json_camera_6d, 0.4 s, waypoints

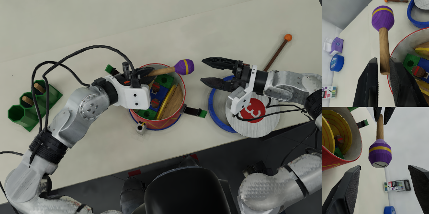R 104 -83 767, -95 -23 22, -3 -61 -79, 55. L -23 -74 764, 73 -41 54, 10 86 50, 12. Camera 932, 0 -22 -98
{"right": {"position": [0.104, -0.083, 0.767], "rotation": [-0.320, 0.758, -0.568, -0.035, -0.609, -0.793], "gripper": 0.055}, "left": {"position": [-0.023, -0.074, 0.764], "rotation": [0.671, 0.310, -0.674, 0.104, 0.860, 0.499], "gripper": 0.012}}

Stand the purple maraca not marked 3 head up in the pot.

{"right": {"position": [0.064, -0.093, 0.778], "rotation": [-0.301, 0.759, -0.578, -0.025, -0.612, -0.791], "gripper": 0.056}, "left": {"position": [-0.023, -0.076, 0.761], "rotation": [0.666, 0.318, -0.675, 0.110, 0.853, 0.510], "gripper": 0.000}}
